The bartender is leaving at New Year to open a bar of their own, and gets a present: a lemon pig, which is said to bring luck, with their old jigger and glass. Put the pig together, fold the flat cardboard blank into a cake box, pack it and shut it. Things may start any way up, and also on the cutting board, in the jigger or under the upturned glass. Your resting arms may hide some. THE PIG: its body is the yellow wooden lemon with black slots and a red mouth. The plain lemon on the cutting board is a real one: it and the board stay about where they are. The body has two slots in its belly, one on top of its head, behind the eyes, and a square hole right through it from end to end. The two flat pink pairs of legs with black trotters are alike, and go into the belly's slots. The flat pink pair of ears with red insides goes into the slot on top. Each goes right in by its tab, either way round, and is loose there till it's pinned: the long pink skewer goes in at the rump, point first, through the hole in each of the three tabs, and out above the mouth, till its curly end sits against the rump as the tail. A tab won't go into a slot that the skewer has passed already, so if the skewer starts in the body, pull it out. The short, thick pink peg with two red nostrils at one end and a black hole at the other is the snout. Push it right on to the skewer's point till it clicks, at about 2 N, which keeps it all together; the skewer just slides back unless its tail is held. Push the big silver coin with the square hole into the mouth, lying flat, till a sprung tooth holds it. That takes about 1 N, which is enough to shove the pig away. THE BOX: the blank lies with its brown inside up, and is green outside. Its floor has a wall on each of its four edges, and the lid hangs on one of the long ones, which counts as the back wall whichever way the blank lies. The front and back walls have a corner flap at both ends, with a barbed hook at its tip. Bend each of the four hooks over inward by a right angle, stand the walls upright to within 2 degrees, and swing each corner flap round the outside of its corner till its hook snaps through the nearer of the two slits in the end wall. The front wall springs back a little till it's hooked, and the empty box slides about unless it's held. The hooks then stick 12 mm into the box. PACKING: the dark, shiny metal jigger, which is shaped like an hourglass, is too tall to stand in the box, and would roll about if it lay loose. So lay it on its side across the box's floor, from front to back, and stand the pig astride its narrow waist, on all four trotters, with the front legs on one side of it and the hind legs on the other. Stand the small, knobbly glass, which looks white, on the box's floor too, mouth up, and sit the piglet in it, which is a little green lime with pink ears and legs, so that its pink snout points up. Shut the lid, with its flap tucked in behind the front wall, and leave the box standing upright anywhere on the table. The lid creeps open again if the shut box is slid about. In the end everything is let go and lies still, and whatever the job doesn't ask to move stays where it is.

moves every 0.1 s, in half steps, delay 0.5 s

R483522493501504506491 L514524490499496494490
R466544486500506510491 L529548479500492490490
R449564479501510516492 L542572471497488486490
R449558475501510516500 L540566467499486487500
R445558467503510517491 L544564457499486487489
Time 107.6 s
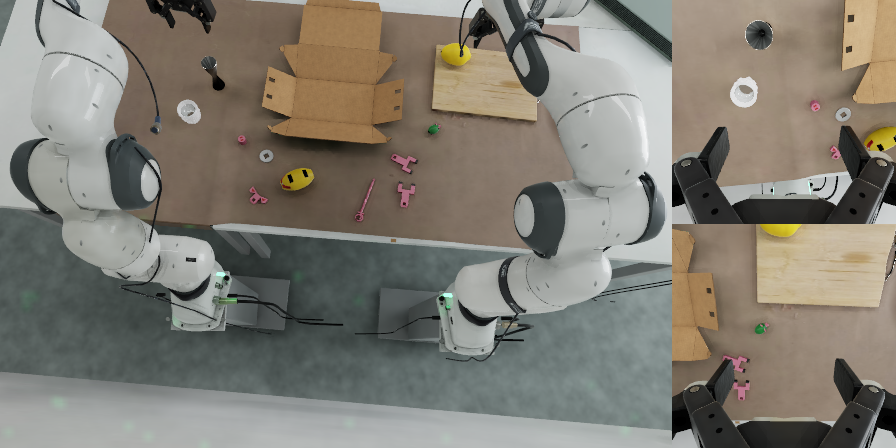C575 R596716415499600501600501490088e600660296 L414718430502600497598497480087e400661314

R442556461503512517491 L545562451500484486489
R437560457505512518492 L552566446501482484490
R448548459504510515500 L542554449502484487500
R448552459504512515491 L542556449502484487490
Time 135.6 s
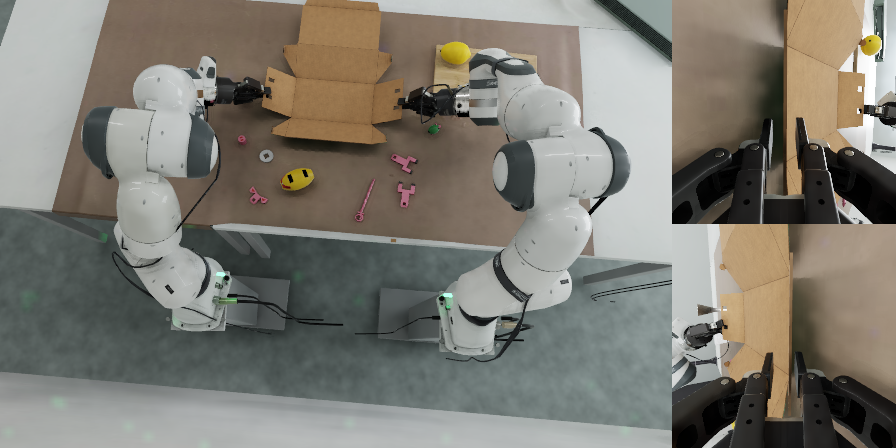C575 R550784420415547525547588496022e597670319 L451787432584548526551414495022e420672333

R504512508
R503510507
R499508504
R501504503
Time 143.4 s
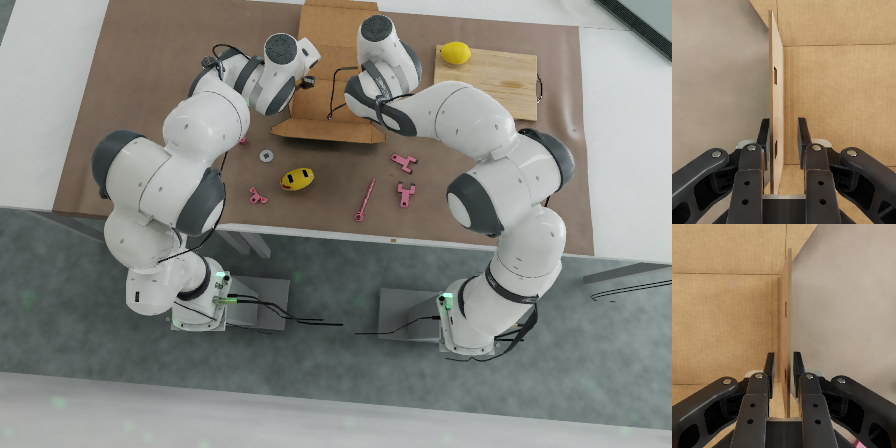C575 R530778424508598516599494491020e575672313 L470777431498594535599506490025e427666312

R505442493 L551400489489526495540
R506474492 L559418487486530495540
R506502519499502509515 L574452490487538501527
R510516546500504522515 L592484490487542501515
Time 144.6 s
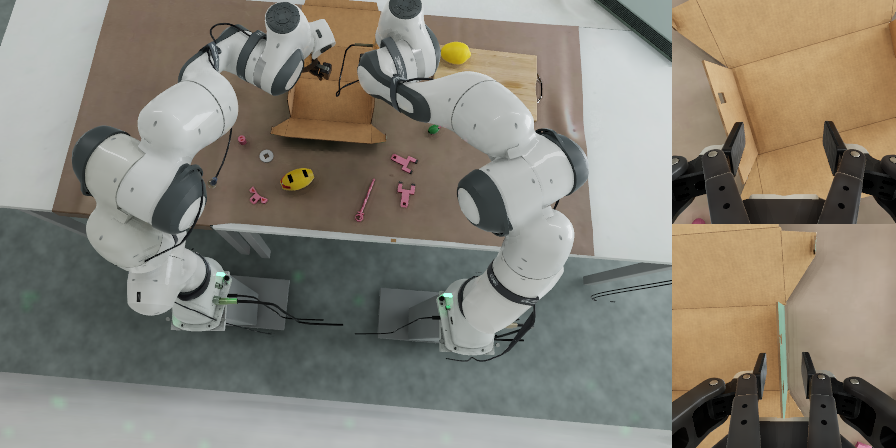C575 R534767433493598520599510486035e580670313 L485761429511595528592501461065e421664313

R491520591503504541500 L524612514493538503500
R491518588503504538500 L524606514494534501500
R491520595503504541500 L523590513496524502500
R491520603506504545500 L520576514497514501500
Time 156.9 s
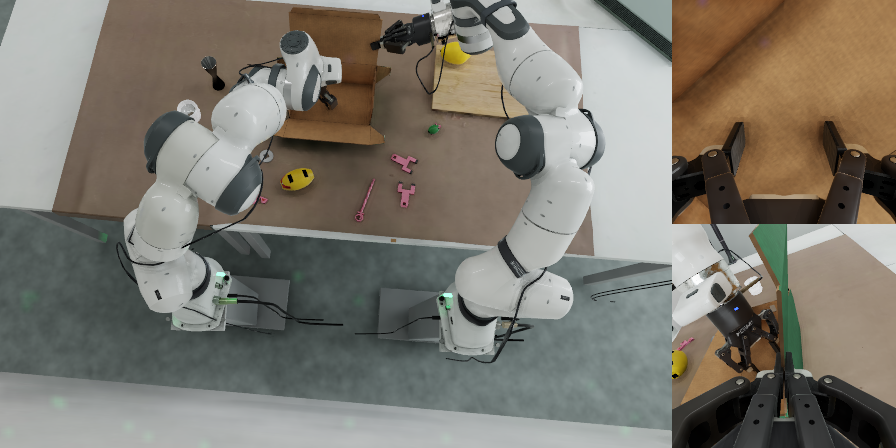C575 R528756450408538494508532594004e607692341 L492797431517597515570499429066e441678326

R507504493 L499506497
R507504493 L499506497
R507504493 L499506497
R507504493 L499506497
R507504493 L496476492
R507504493 L489448488
R507504493 L485412461501500503513
R514504497503502495497 L482376437502498501513
R524504507506504495497 L484346414503496499521
R530502513506504495497 L485372422502496494510
R525504512505504496497 L483374411500498493508
R518506510 L466376419500498493500
R508508506 L454366422501498496500
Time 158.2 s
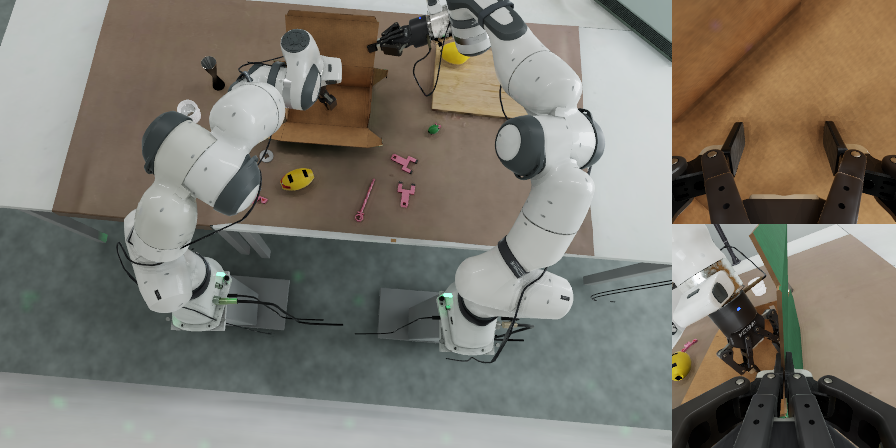C575 R525756448408537493506533594004e607691341 L491795430514598514569500428072e439677324

R499506504 L443384459500498493500
R496504502 L432412497500498490500
R496504502 L429442526500498490500
R496504502 L434474554
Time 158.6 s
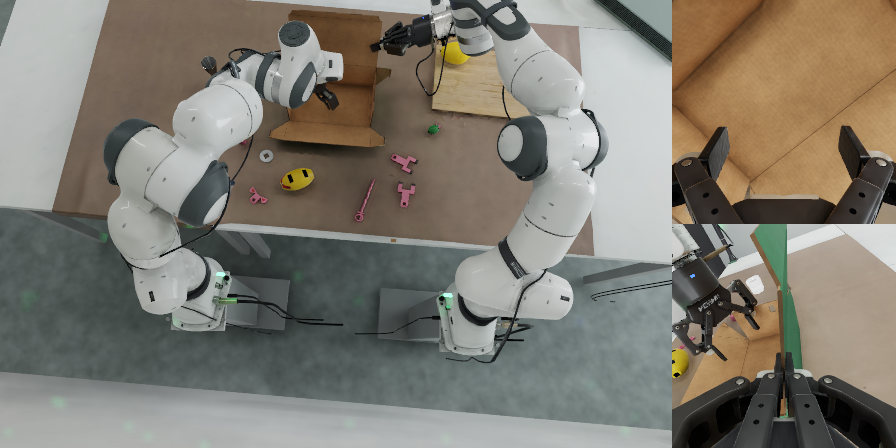C575 R528755448408539495508531595004e608690340 L490778421513598515569502428087e427668317

R496504502 L449490572
R494502501 L462496583
R494502501 L474500601
R497502501 L484504612
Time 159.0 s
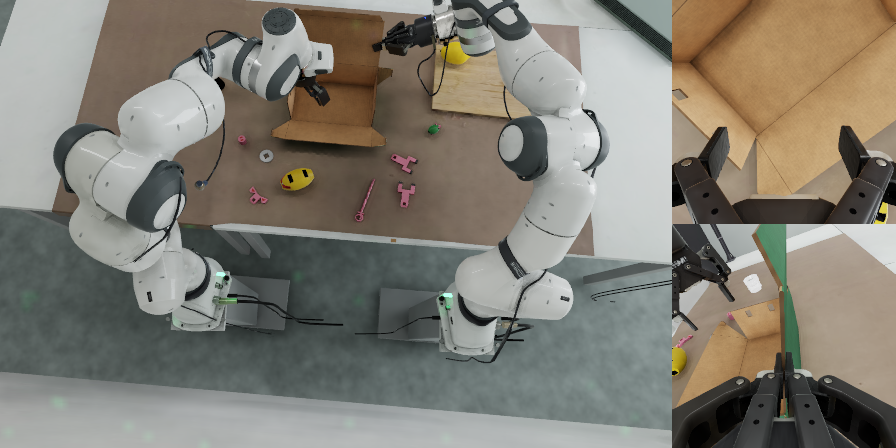C575 R529756449408539496509531595004e608690340 L483764417514598514570501428087e413662313

L492508618507498505500
L500502592507500505500
L505502593505500503500
L506500594
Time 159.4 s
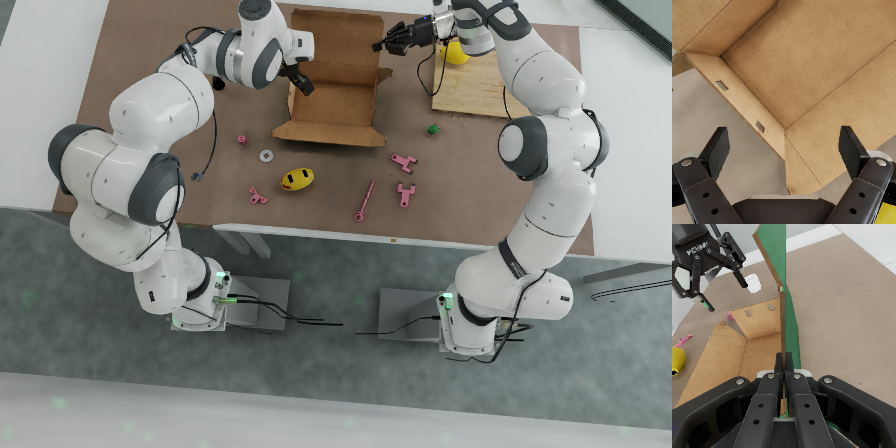C575 R529756449408539496509530595004e608690340 L474764424517598513569497428087e413663315

L503496599
L499492587
L502484564
L508476542
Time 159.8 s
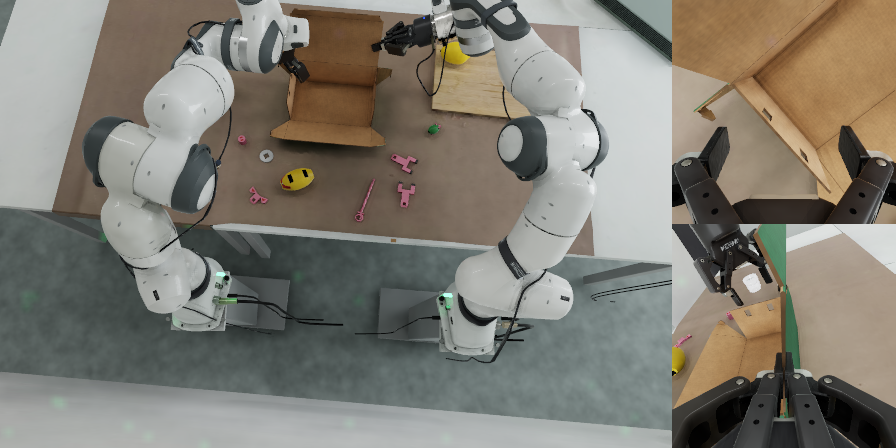C575 R528756449408540496509530595004e608690340 L471768437515598513570499428087e424668321

L512470525507500497500
L510466517505500496500
L507466514505500496500
L504470512
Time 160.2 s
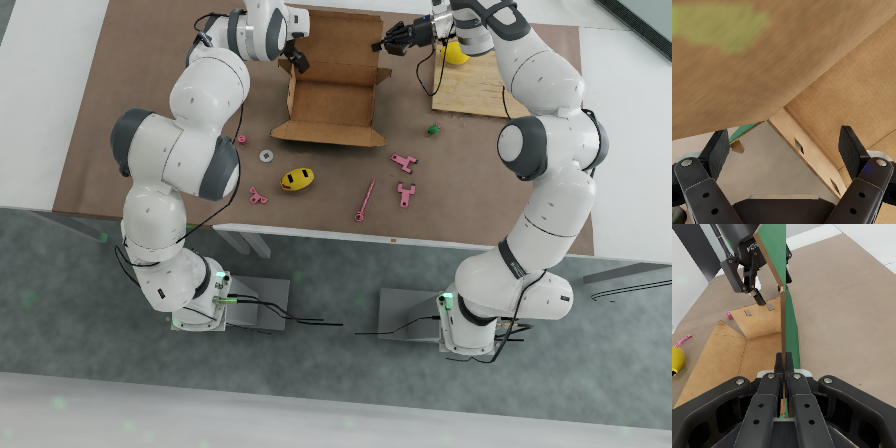C575 R528756449408540496509530595004e608690340 L470772447514598512570499428087e431674328

L500496507
L497520501
L497536498
L497536498
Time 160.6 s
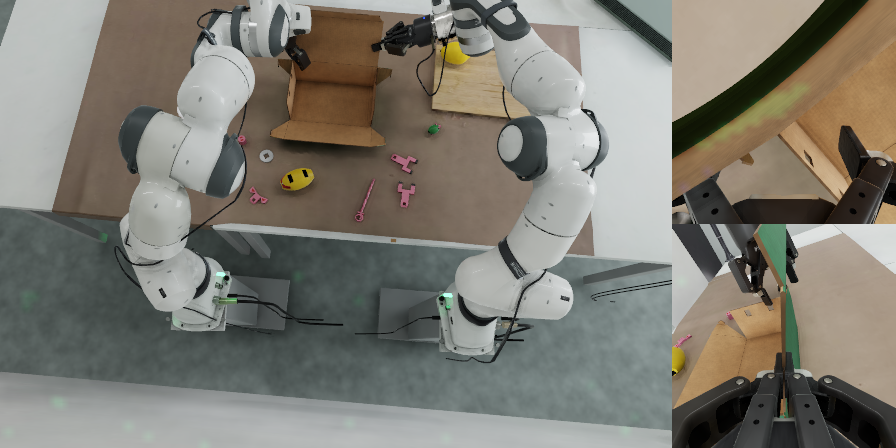C575 R528756449408540496509530595004e608690340 L471772450514598513569500428087e432676330

L497540498
L498538499
L498536499
L497536498
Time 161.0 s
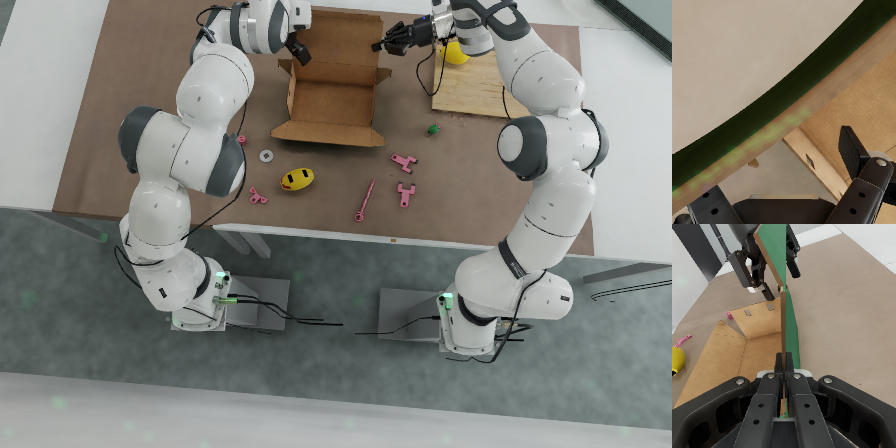C575 R528756449408540496509530595004e608690340 L472770452515598515570500428087e432676330

L496534499
L496534499
L496532499
L496526499
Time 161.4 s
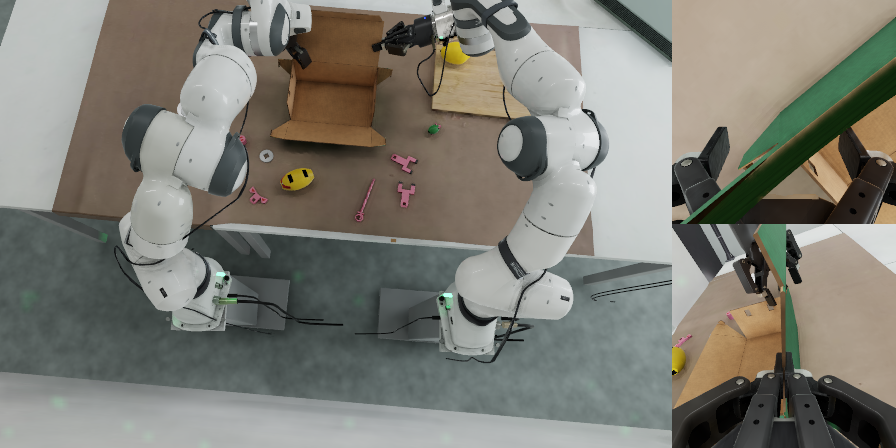C575 R529756449408540496509530595004e608690340 L472774451515598513570499428087e433677331

L497520498
L497516498
L497514498
L497514498
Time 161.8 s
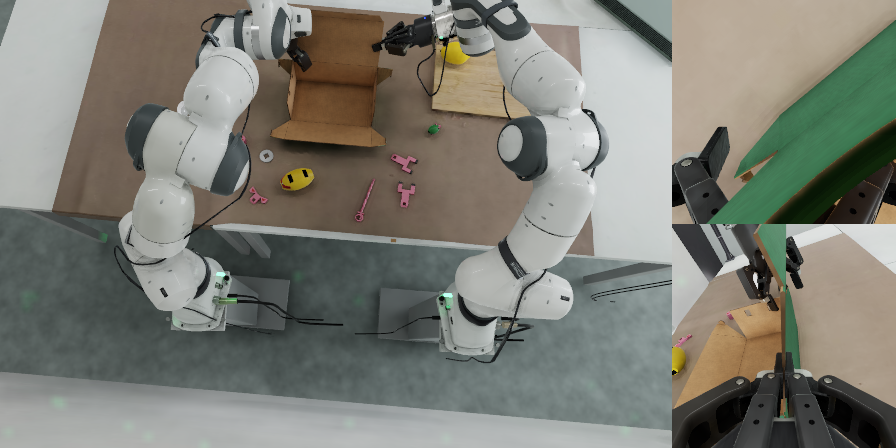C575 R529756449408540496509530595004e608690340 L472777451515598513570499428087e434678332

L497514498
L497512498
L498508496
L499502497
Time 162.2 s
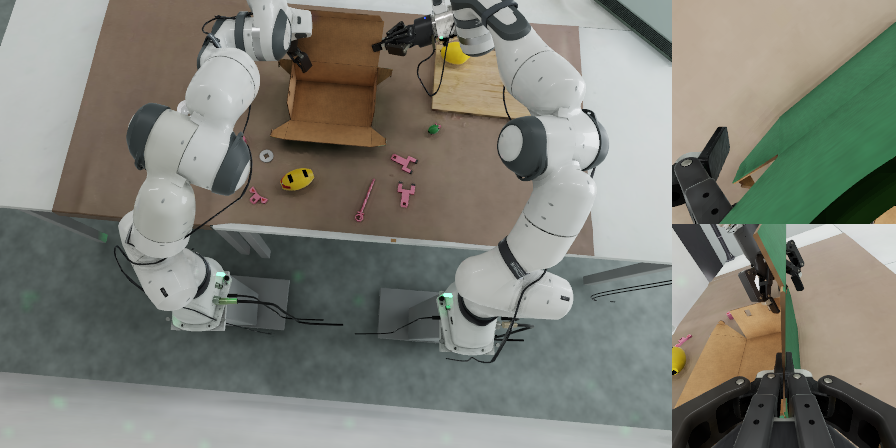C575 R529756449408540496509530595004e608690340 L472778451515598513570499428087e434678332

hold
L501496498
L501496498
L501496498
